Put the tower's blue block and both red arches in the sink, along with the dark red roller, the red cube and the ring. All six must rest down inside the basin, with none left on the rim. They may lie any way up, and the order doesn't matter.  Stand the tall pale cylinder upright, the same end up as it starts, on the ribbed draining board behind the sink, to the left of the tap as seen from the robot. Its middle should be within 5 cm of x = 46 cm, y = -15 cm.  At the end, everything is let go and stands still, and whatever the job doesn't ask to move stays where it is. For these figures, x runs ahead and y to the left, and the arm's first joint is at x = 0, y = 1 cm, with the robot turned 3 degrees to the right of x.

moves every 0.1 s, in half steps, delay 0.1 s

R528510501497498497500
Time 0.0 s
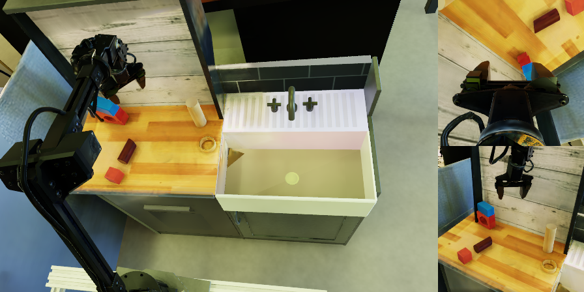C560 R421634362477596517422492438056

R553518502495494491500
R568522504493492486500
R579526502489492485500
R578522504490490483500
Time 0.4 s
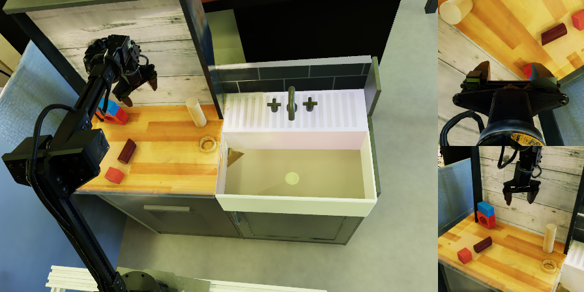C560 R430638361482598511424494435056

R575524503491490481500
R546516504494494489500
R540514503495494491500
R544514503494490489500
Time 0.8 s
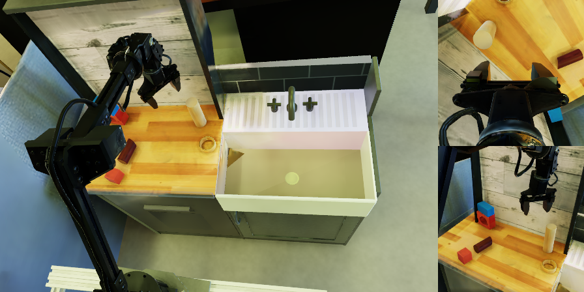C560 R440642362491599505427497431056

R544514503494492489500
R533510503496496494500
R523510503500496496500
R520512504500496496500
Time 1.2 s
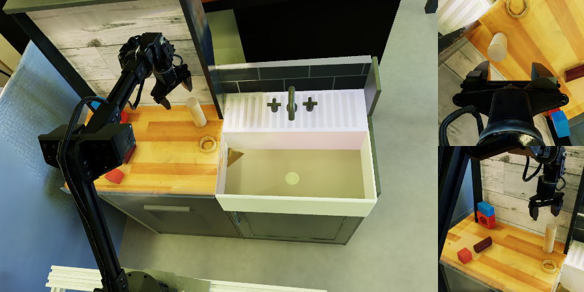C560 R446645362496600501429498430056

R518514503498494495500
R518512503500494496500
R516510502
R517506505502496496500
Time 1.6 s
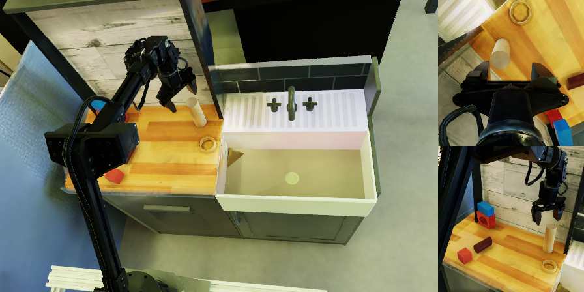C560 R448648362497600500430498428056

R518510503498496495500
R514508503
R511502505
R507498503
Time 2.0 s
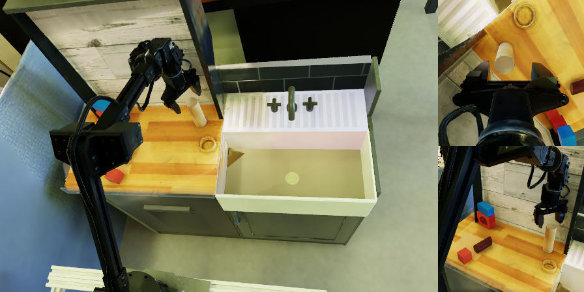C560 R450650362499600498430498428056

R507496503
R506498502
R507496505
R506498502
hold
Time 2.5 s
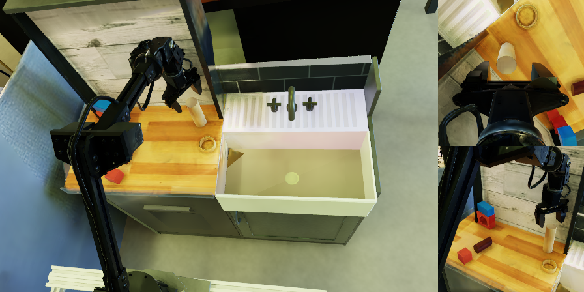C560 R450649362499600499431499428056

hold
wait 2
R504520502
R504542500
R503546497
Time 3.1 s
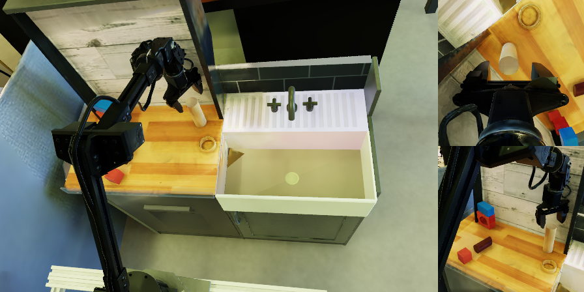C560 R451651363500600500431500427056

R500540496
R497530497
R497524497
R497512497499500502460
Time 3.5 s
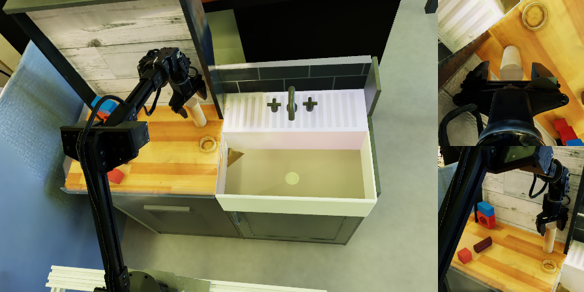C560 R452658364500600501431500427056

R497506497499500502460
R496504498500500500460
R496502498500502500472
R499502497499502502472
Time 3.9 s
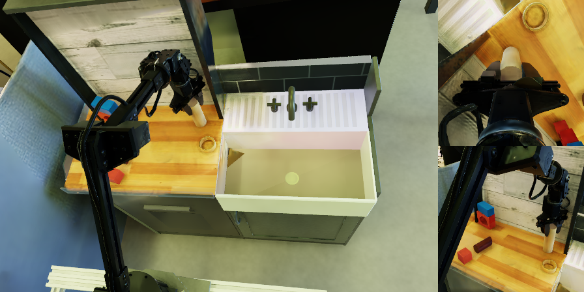C560 R452658363500600500431500427029

R498504499499500502472
R497486501502500501490
R499470502
R501450503503502499490
R501436503
R500450504
R501472507
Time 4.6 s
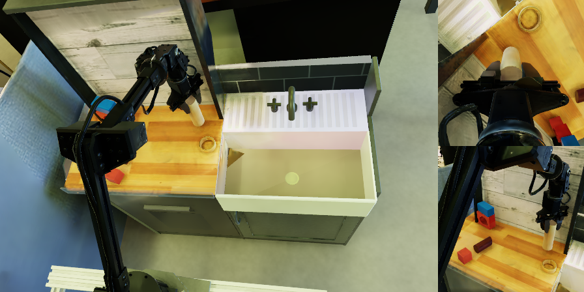C560 R451652362500600499432499427029

R502484505
R503486503
R503488503
R500488504
R503490503
R501492503
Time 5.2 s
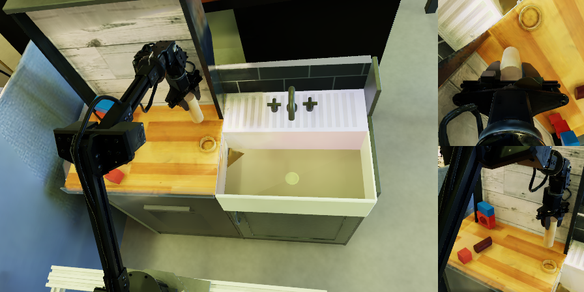C560 R451651363500600500432500427029

R501496503
hold
hold
hold
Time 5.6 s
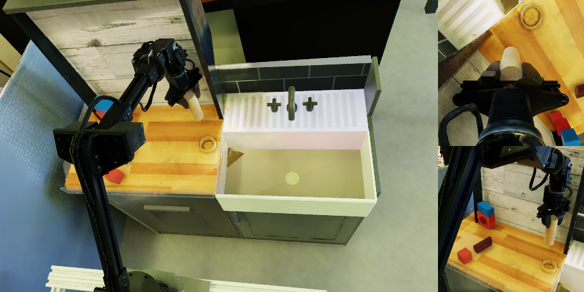C560 R451651363500600501432500427029

hold
R486500477
R471500456
R485496442
R505494440500502500490
R529494449500504500490
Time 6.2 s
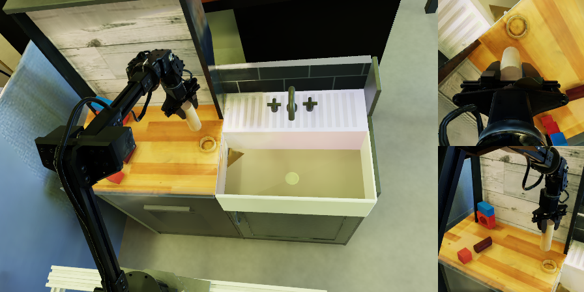C560 R450650353500600500430500429029

R548496461502504501490
R566502475499506502490
R571508484497506501490
R571512497
